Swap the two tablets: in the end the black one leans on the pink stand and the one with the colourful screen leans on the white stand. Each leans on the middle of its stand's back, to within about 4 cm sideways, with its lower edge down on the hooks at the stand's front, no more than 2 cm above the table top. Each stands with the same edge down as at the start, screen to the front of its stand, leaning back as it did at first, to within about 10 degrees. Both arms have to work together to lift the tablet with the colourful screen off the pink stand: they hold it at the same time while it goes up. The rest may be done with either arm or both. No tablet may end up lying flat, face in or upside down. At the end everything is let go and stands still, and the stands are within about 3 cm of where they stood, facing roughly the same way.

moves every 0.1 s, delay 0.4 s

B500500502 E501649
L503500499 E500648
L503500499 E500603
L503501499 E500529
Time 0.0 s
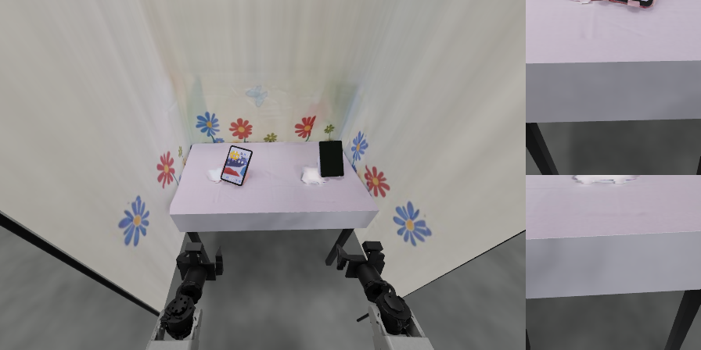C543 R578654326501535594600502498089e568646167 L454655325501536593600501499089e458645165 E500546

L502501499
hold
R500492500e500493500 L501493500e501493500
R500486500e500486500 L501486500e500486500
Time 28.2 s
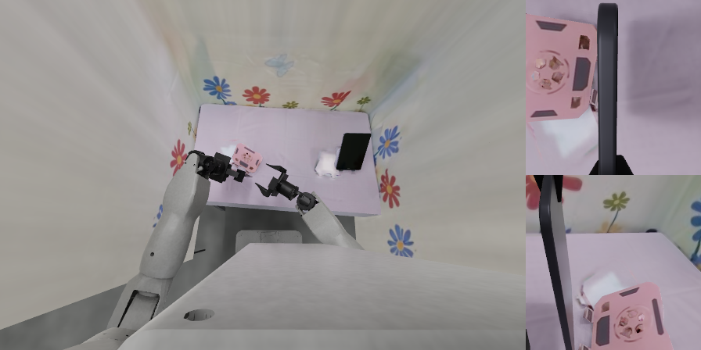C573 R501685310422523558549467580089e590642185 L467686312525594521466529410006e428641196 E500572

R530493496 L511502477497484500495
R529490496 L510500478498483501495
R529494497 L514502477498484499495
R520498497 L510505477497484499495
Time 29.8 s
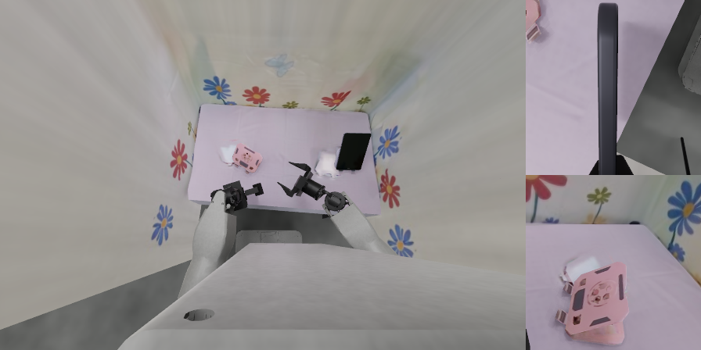C573 R522675308422524557549467581089e606636179 L478691288509596525529521407006e457638167 E500572

L500500496499496500495e497497497
hold
L499498500
hold
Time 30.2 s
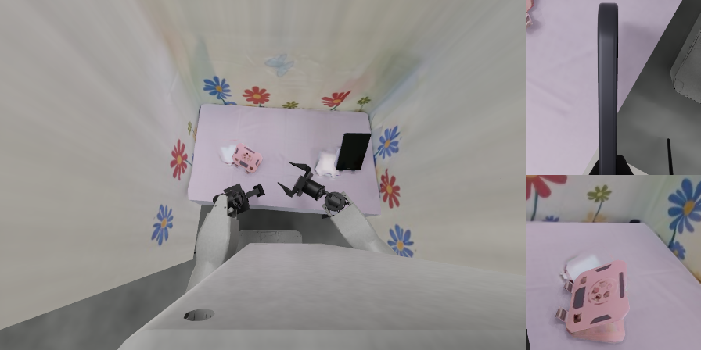C573 R522676308422525558549467581089e606636179 L479692285508597524538519409006e460637164 E500572

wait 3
B503506502
B505511504
B506515505
B507518506
B507519506
B508519505
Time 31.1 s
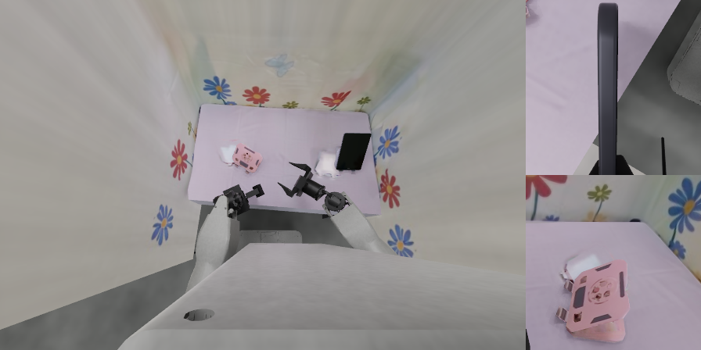C573 R522676308422525558549467581089e605636179 L479692284507597524540519410006e460637164 E500572

B508519505
B508519506
B508519506
B507519506
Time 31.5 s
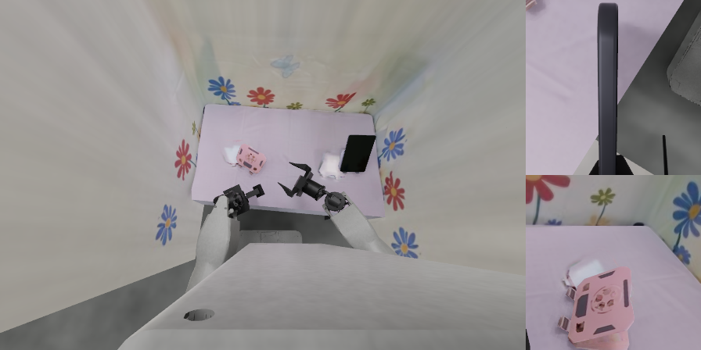C573 R522676308422525558549467581089e606636179 L479692284508597524540519410006e460637164 E500572

B507518505
B507518505
B508518506
B508519506
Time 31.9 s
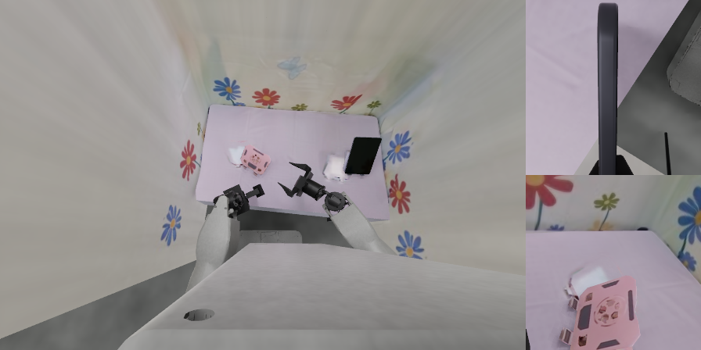C573 R522676308422525558549467581089e606636179 L479692284508597524540519410006e460637164 E500572

B508519506
B508519506
B508519505
B507519505
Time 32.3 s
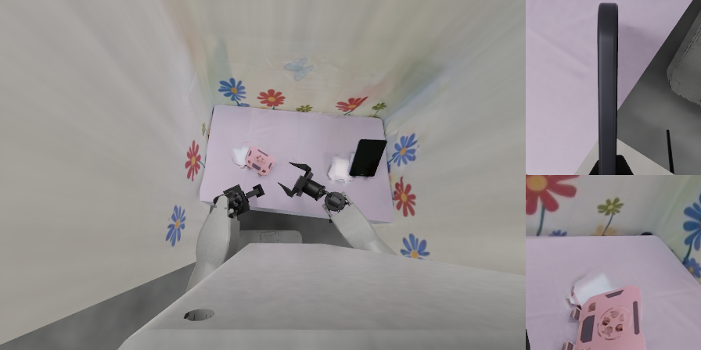C573 R522676308422525558549467581089e606636179 L479692284508597524540519410006e460637164 E500572

B507519506
B507519506
B508518506
B508518506
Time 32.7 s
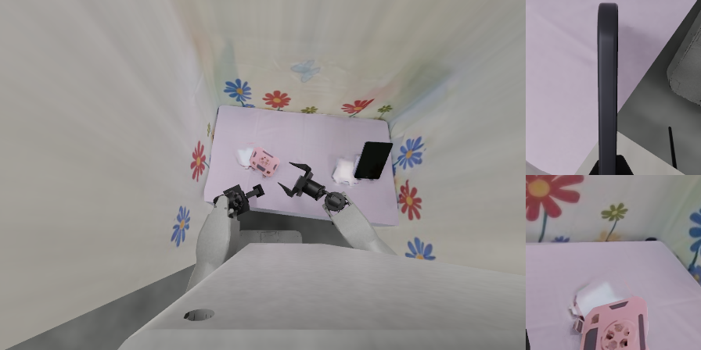C573 R522676308422525558549467581089e606636179 L479692284508597524540519410006e460637164 E500572

B508518506
B508519506
B508519505
B508519505
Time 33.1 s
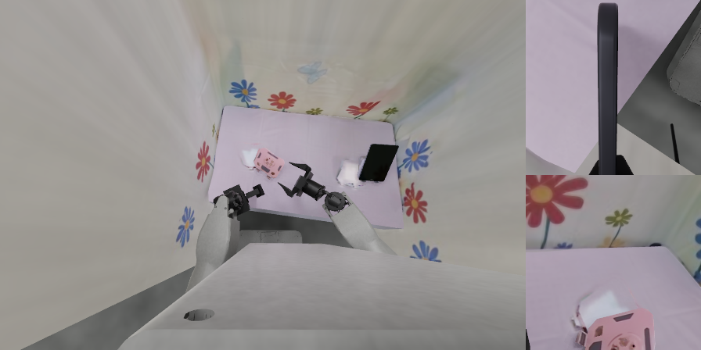C573 R522676308422525558549467581089e606636179 L479692284508597524540519410006e460637164 E500572

B507519505
B507519506
B507519506
B508518506
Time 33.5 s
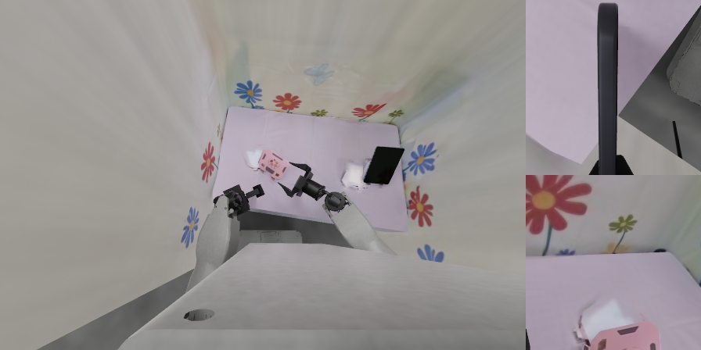C573 R522676308422525558549467581089e606636179 L479692284508597524540519410006e460637164 E500572

B508518506
B508518506
B508519506
B508519505
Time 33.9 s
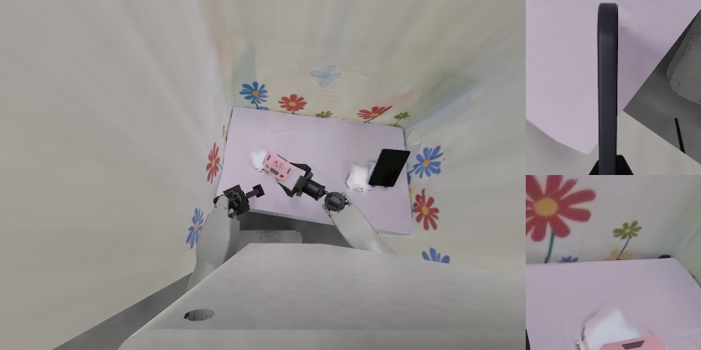C573 R522676308422525558549467581089e606636179 L479692284508597524540519410006e460637164 E500572

B506514504
B504509502
B503505501
hold
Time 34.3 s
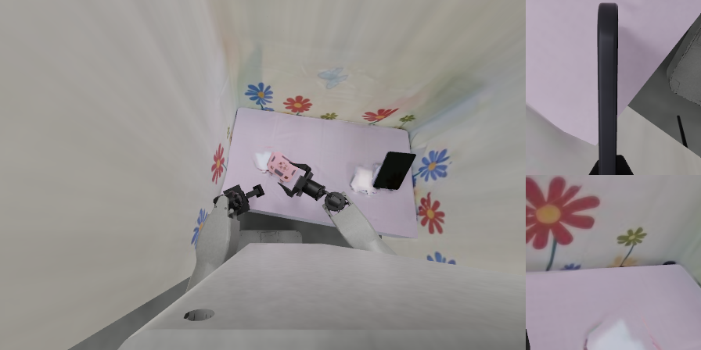C573 R522676308422525558549467581089e606636179 L479692284508597524540519410006e460637164 E500572

hold
hold
hold
R503501502e501499501
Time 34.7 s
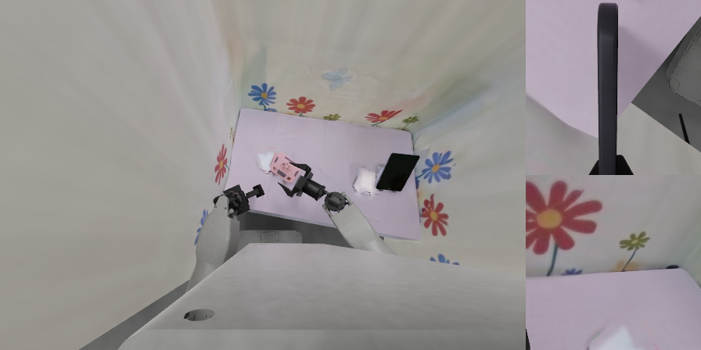C573 R522676308422525558549467581089e606636179 L479692284507597524540519410006e460637164 E500572

R511506507500499497500e502500505
R523513515501497492500e504501511
R537518525502497489500e506501519
R550521533502497486500e508502525
R563526537501496483500e510501530
R575526541499496481500e511501534
R586524543498496481500e512499537
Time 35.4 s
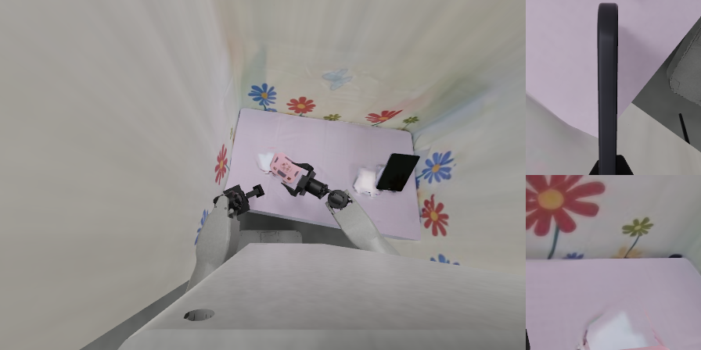C573 R528681311422530555545465582089e606636182 L479692284507597524540519410006e460637164 E500572

R596519543497497480500e514498540
R604516539495499479500e514496540
R609509534493500480500e515494540
R611504528491501482500e515492541
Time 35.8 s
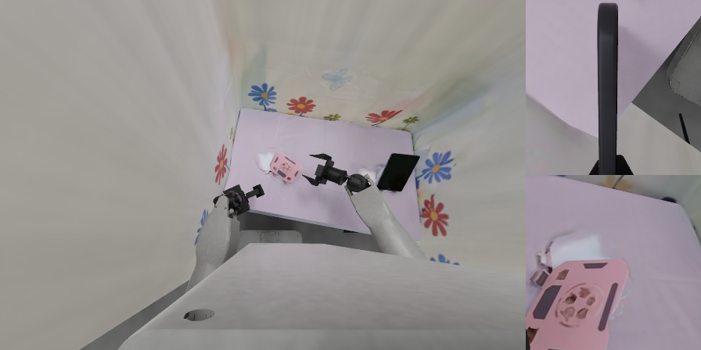C573 R554692324428549550530457585089e610637193 L479692284507597524540519410006e460637164 E500572

R610498521490502484500e514490541
R607493513489503486500e514489539
R599489505489503488500e513487536
R589487498488504490500e513487533
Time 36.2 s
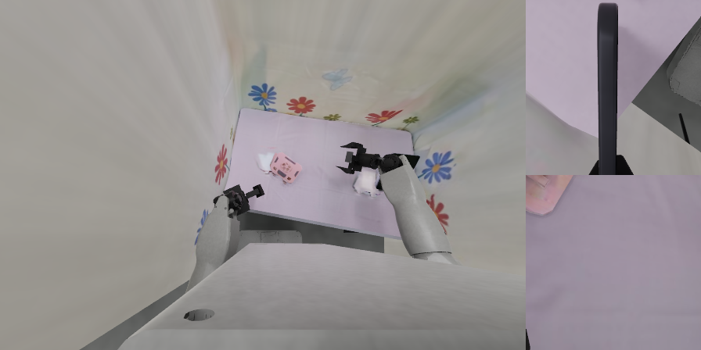C573 R596699336444572542516460590089e615636208 L479692284507597524540519410006e460637164 E500572

R578486493488504493500e511487529
R567485490490504495500e510487526
R554486489491504496500e509488521
R541488490493503498500e507490517
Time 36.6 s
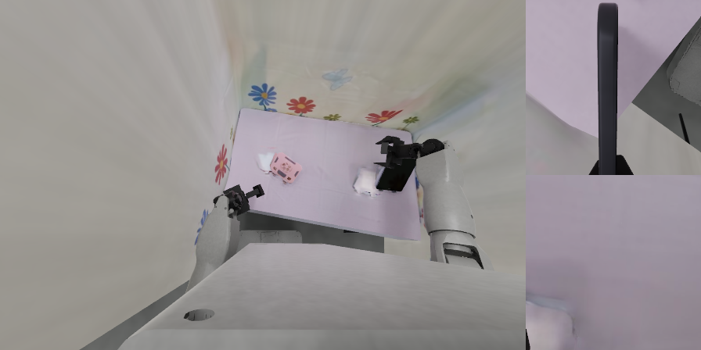C573 R639698338461587529513474596089e621632222 L479692284507597524540519410006e460637164 E500572

R528492492494502499500e505492513
R517494496497501499500e503494509
R506497499e501497504
hold
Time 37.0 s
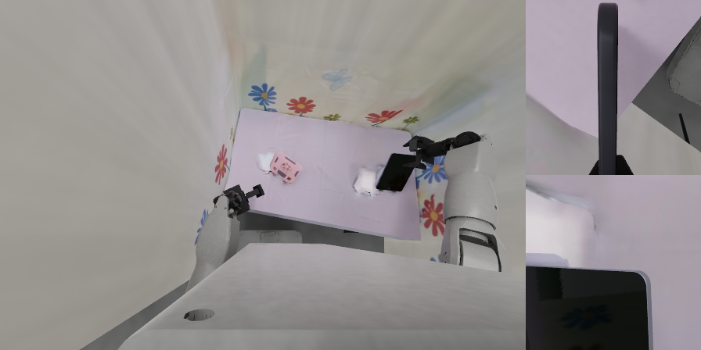C573 R664693333469593517517488598089e625628231 L479692284507597524540519410006e460637164 E500572

hold
hold
hold
hold
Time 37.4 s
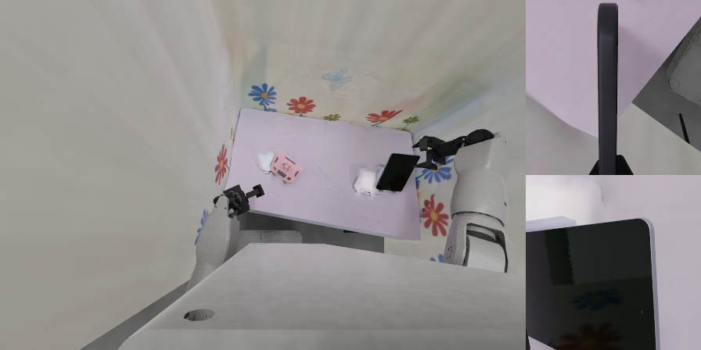C573 R671691331470594514519491598089e626626234 L479692284507597524540519410006e460637164 E500572

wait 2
R499513502499499500500
R497528503498497500500
R495529504498497501500
R494527504498498501500
R496527505498498500500
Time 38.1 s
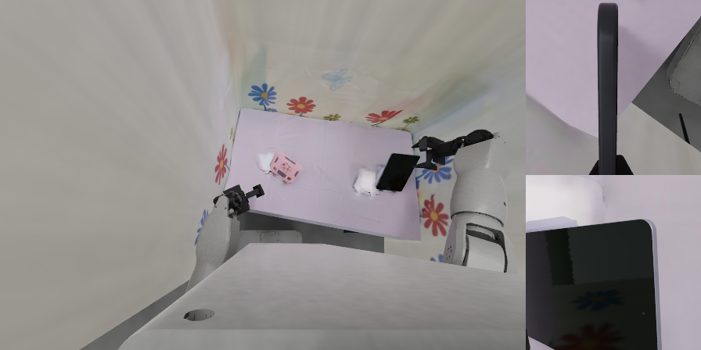C573 R671692331470594514518492598089e626626235 L479692284507597524540519410006e460637164 E500572

R496523504
R497517504499498501500
R498508501
R500501500
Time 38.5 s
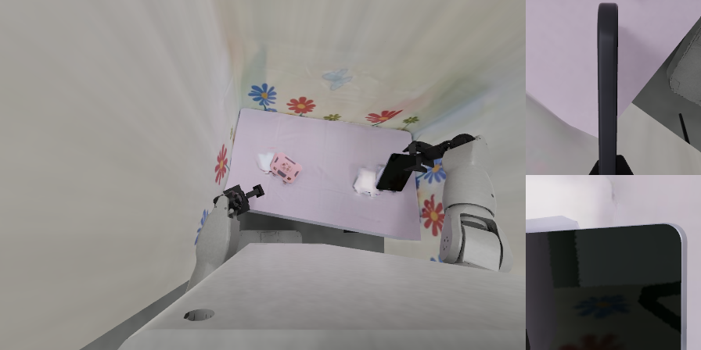C573 R669704331469595509514495599089e625625241 L479692284507597524540519410006e460637164 E500572

R499492490
R498487480
R498487470
R498489466
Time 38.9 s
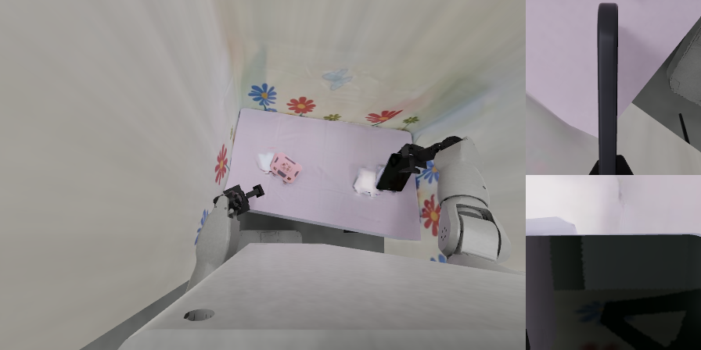C573 R668711332468595506512497599089e624623245 L479692284507597524540519410006e460637164 E500572

R498487467498500500490
R498487468498500500490e511501460
R498489469498500500475e513498461
R500490468497499499481
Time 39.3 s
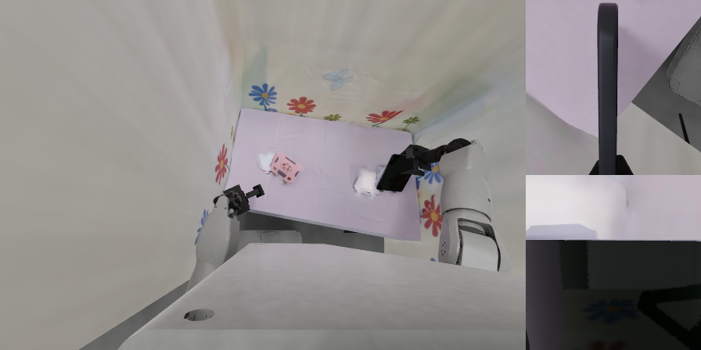C573 R667704327468594509512494599090e624627235 L479692284507597524540519410006e460637164 E500572

R502491472497500499473
R499492479499500500484
R497493483500500501476e512492475
R498494485500500501485e515490476
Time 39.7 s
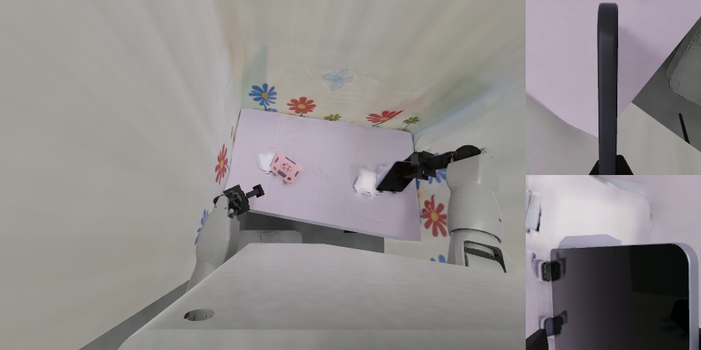C573 R665699317467594509511494599064e627628222 L479692284507597524540519410006e460637164 E500572

R503496488499500499492
R504496490500501499487
R499497492500500500487
R499497492500500500493e511490487
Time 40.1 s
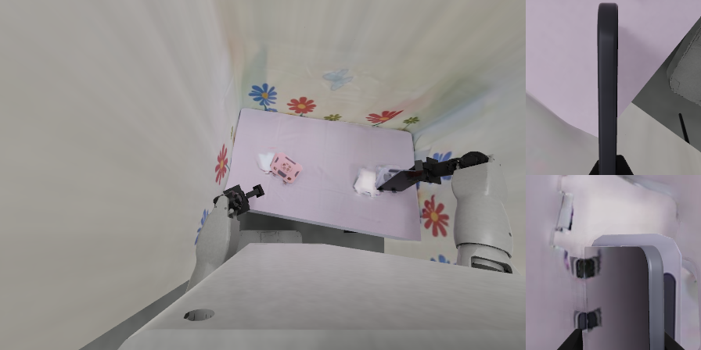C573 R664696310466594508511495599030e629628213 L479692284507597524540519410006e460637164 E500572

R499499494e513489489
R502499492499500499489
R504496493499501499489
R500497494500500500495
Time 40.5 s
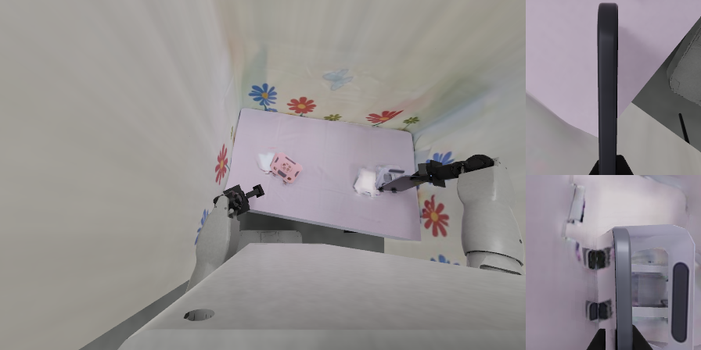C573 R665695307467594508511495599011e632626208 L479692284507597524540519410006e460637164 E500572

R500496497500500500495e508492493
R501497499500500500495e508492496
R502496499
R501497499
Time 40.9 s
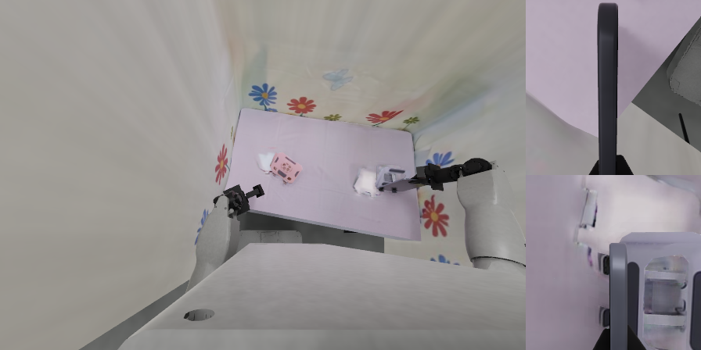C573 R664696303466594507512497599006e634624205 L479692284507597524540519410006e460637164 E500572

R501497500
R500497500
R500497500
R500497500
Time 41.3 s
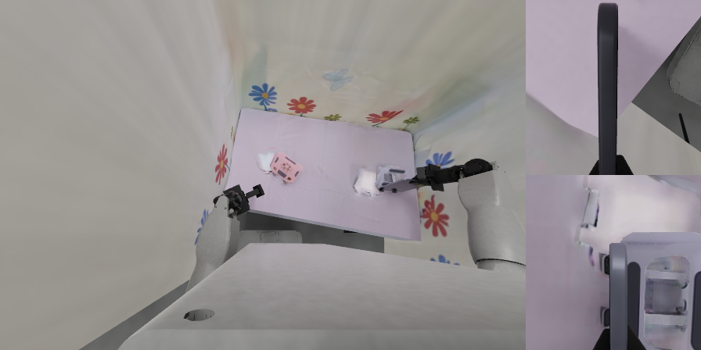C573 R664696303466594507511497599006e635623204 L479692284507597524540519410006e460637164 E500572

R500497500
R500498500
R500498501
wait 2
R500491500
R500483500502500500495
R501480500503500499495
R502482499503500499495e511488487
R499487498e512487488
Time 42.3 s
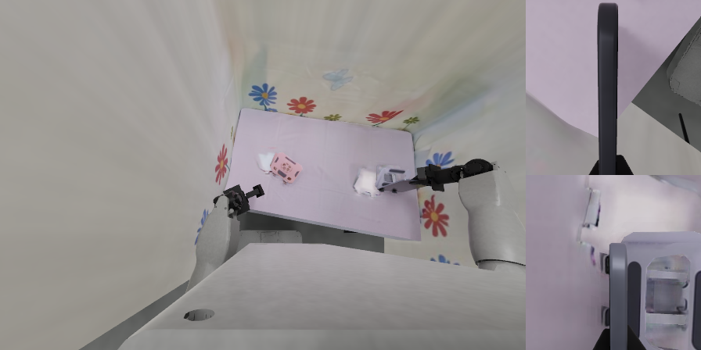C573 R664695302466594507511497599006e636622203 L479692284507597524540519410006e460637164 E500572

R499489498502500499495
R489493498501502499495
R476494500502503500495
R466496501502503500495
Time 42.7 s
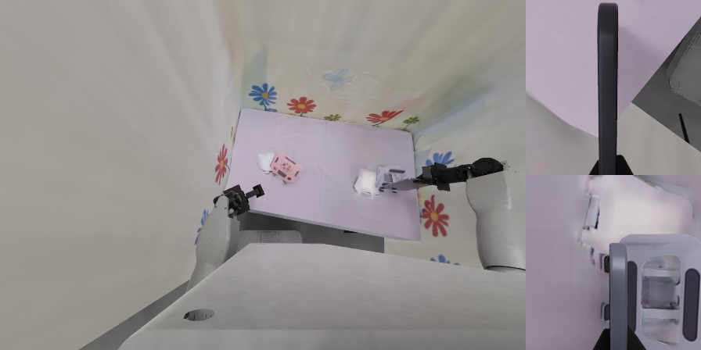C573 R663689302466594509511495599006e638620199 L479692284507597524540519410006e460637164 E500572

R461499500501503501495e493502485
R468501499e497499488
R470500498500502500495
R470497501500504499495
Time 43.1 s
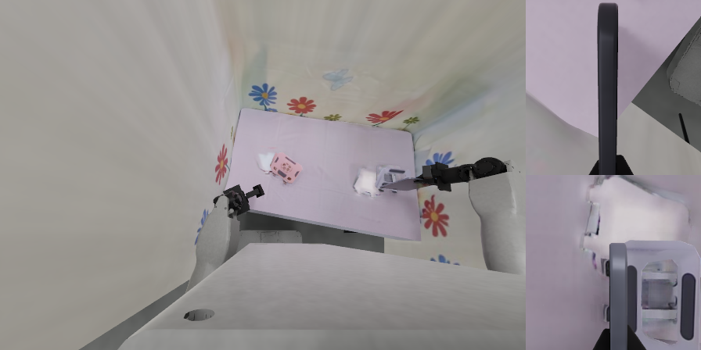C573 R659685302468594511514493599006e639619195 L479692284507597524540519410006e460637164 E500572

R467496504501504500495
R464499503501504501495
R462501500501504501495
R461501500501504500495
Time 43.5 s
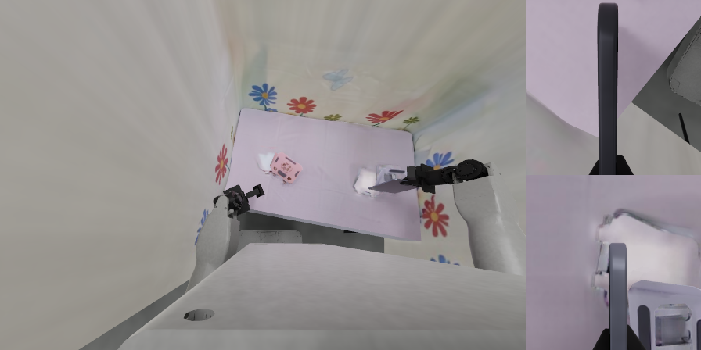C573 R646686300468594511518495598006e636621190 L479692284507597524540519410006e460637164 E500572

R474500501
R474500502500503500495
R470499503500505500495e491504497
R462497504501505501495e488506497
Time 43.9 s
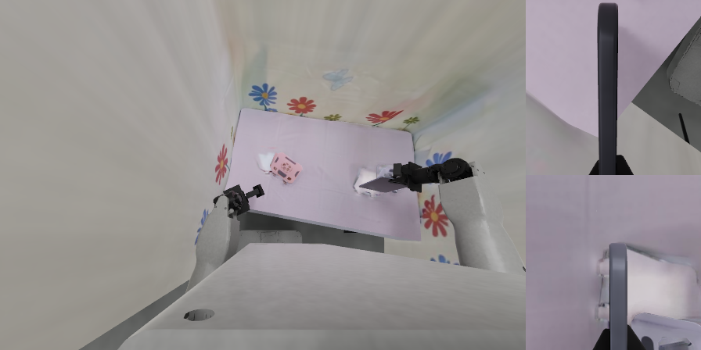C573 R632685301468594513524495597006e631624188 L479692284507597524540519410006e460637164 E500572

R473498503
R473500501500503501495
R470500502500505500495
R462498503501505500495
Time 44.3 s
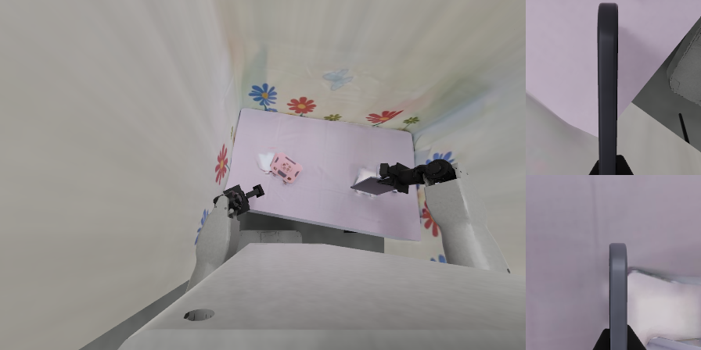C573 R621686301469594513529496595006e627626186 L479692284507597524540519410006e460637164 E500572

R472497504501503501495
R471498504501503501495
R470498505501504500495
R462496506501504500495
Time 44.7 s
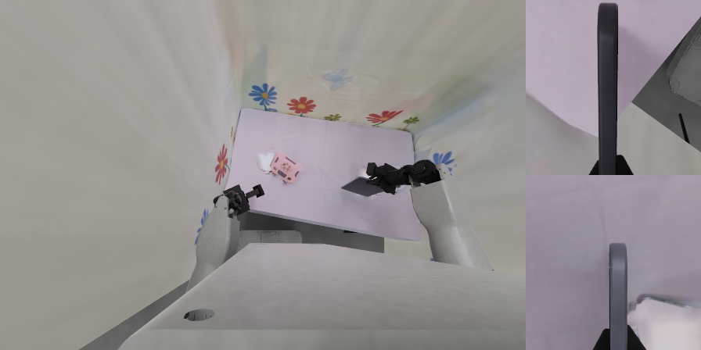C573 R610686301470594514535498594006e623628185 L479692284507597524540519410006e460637164 E500572

R472496506501503501495
R472497505501503501495
R470497505501505500495
R463496506501505500495
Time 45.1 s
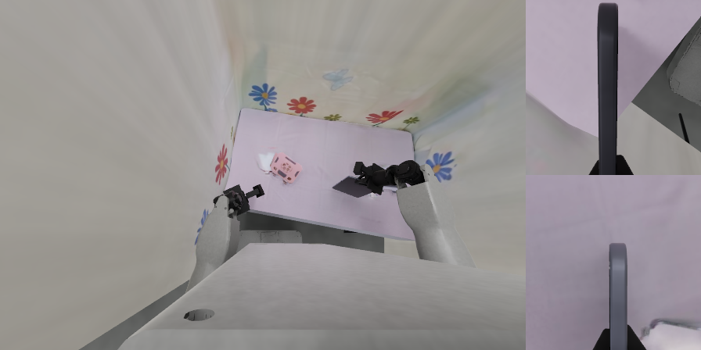C573 R598687301470594514539498592006e618631185 L479692284507597524540519410006e460637164 E500572

R471496505501503501495
R471497505501503501495
R469497506501505500495e471511503
R462496507501505500495e464513503
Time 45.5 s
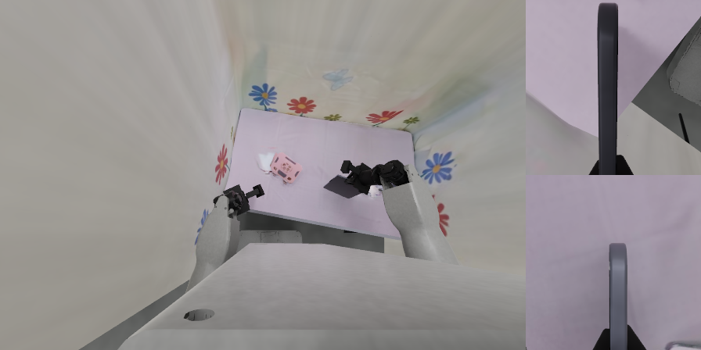C573 R587687302471595515545499589006e613634185 L479692284507597524540519410006e460637164 E500572

R468496505501503502495
R465496503500502503495
R469497506500504500495
R464496508501505499495e457511504
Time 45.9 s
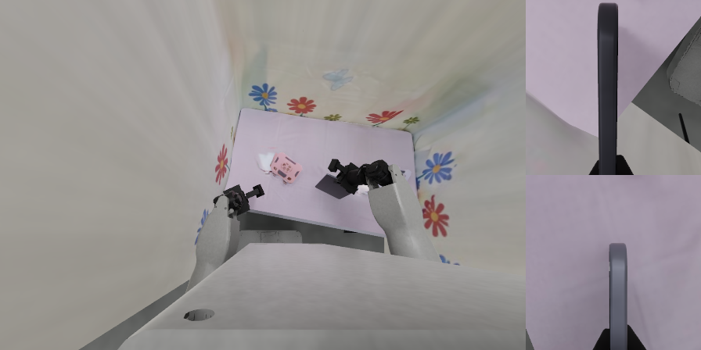C573 R576687303473595517550499587006e606638186 L479692284507597524540519410006e460637164 E500572

R471494507502503501495e455510501
R465495505501503502495e453508500
R461496506500504502495
R459497507500504501495
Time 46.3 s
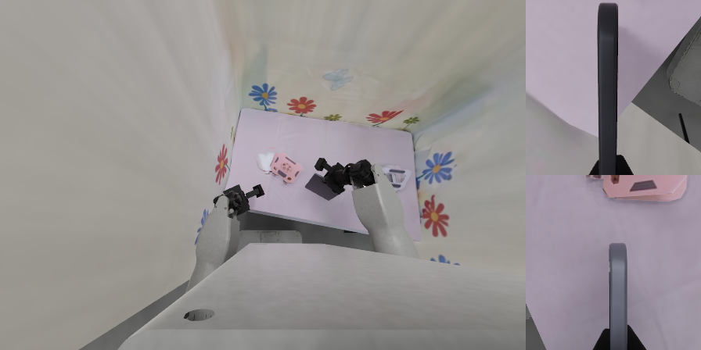C573 R564687303473595516554501584006e596641187 L479692284507597524540519410006e460637164 E500572

R472496507e460503503
R476497510e453502504
R468498512501503501495
R465497508
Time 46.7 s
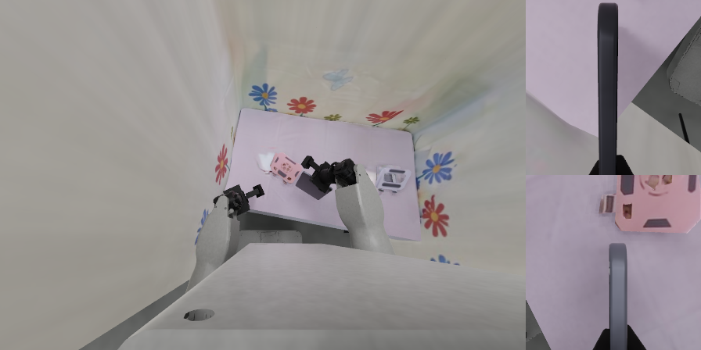C573 R550687304472594517558502582006e580644188 L479692284507597524540519410006e460637164 E500572

R467495514
R473496520501502500495e465499517
R482496518e467499514
R478494518
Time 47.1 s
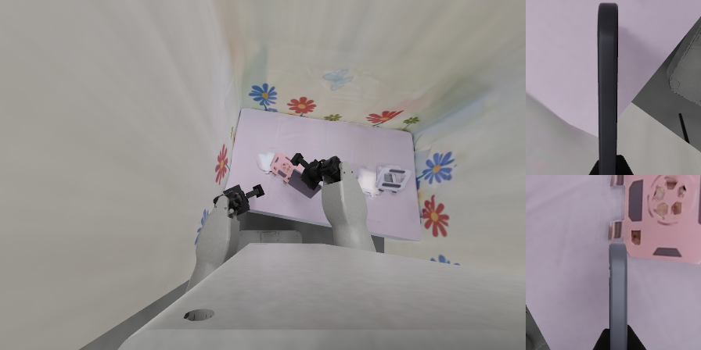C573 R540687306472594517560503580006e567645190 L479692284507597524540519410006e460637164 E500572

R476495517
R482496519
R489495515e485498513
R493496514e486498512
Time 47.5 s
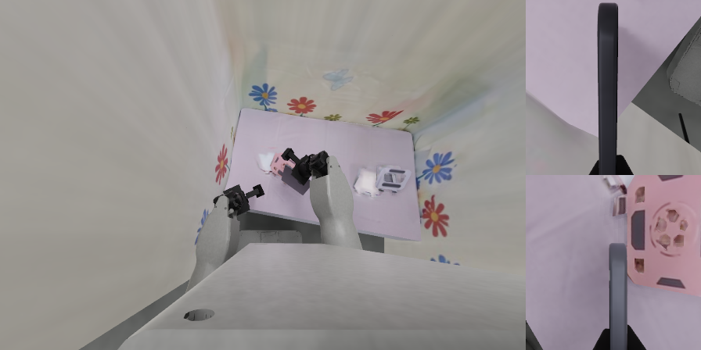C573 R533687312473595518562503579006e558646194 L479692284507597524540519410006e460637164 E500572

R491496513
R492496512
R493496512501500500495
R494496511
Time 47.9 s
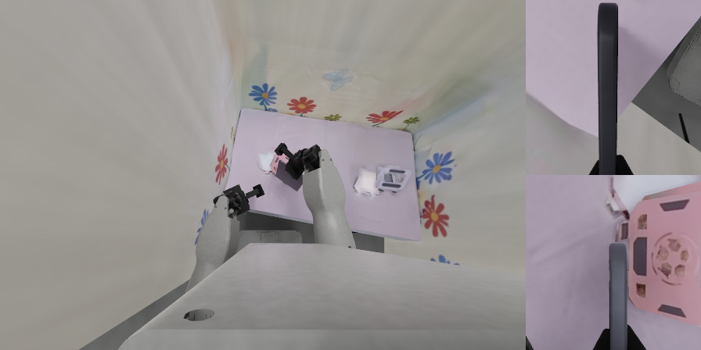C573 R528687316473594518561503579006e554646200 L479692284507597524540519410006e460637164 E500572

R494496510
R494496511
R494496509
R495496506
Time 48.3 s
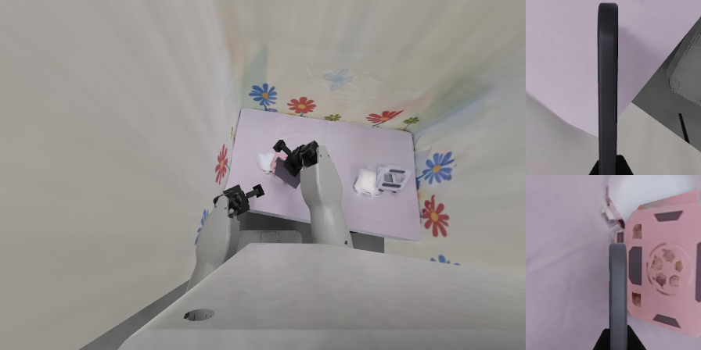C573 R527687320472594518561503579006e552646203 L479692284507597524540519410006e460637164 E500572

R496496504
R497497503
R496497503
R497497502
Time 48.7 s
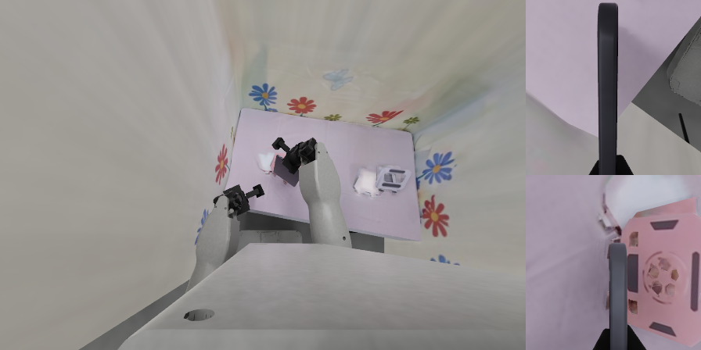C573 R526687322472594518561504579006e551646205 L479692284507597524540519410006e460637164 E500572

R498497502
R500498501
hold
hold
